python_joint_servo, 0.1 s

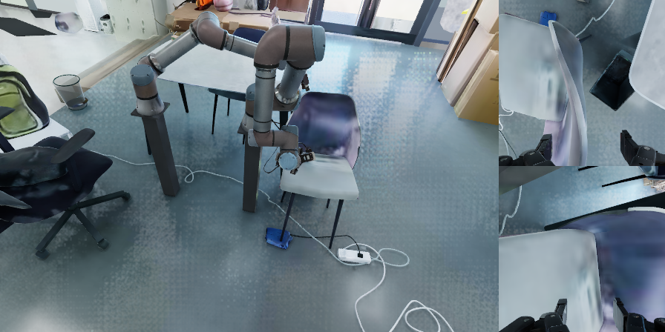R joints -76 -58 141 -125 -68 -75, -101 -571 637, 75 -21 -63, 63 -9 77, 53. L joints 19 -33 51 -129 -110 -4, 333 -543 818, -21 -43 -88, 90 26 -34, 76. Camera -1194 -504 1634, 70 13 -71, 22 -98 4
right.servo_j([-1.327, -1.016, 2.456, -2.186, -1.188, -1.303])
right.gripper.move(0.053)
left.servo_j([0.329, -0.576, 0.896, -2.250, -1.916, -0.066])
left.gripper.move(0.076)

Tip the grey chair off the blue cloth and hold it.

right.servo_j([-1.342, -0.955, 2.426, -2.212, -1.199, -1.314])
right.gripper.move(0.054)
left.servo_j([0.318, -0.524, 0.845, -2.254, -1.912, -0.077])
left.gripper.move(0.067)
